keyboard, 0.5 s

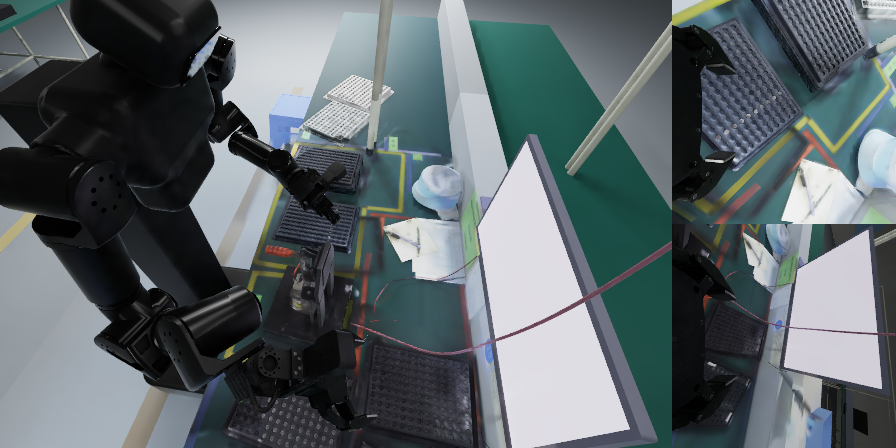R 65 599 139, 82 57 10, 11 2 -99, 107. L -25 839 713, 29 93 24, 65 0 -76, 107. Camera 913, 0 78 63, 100 -1 0

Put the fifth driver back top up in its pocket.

esc
